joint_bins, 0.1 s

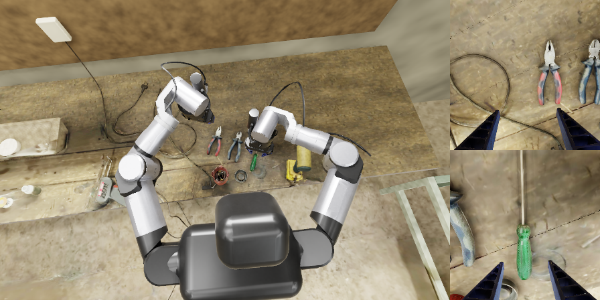R joints -93 -55 78 -91 -98 82 -12, 390 -144 76, 0 -1 -100, -34 -94 0, 49. L joints -102 42 -59 -60 85 95 65, 517 94 213, 23 -8 -97, -34 -94 0, 62. Camera 75 24 1083, 33 -2 -95, -9 -100 -1

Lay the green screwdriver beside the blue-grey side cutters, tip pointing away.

128 128 128 128 128 128 128 122 128 128 128 128 128 128 128 155
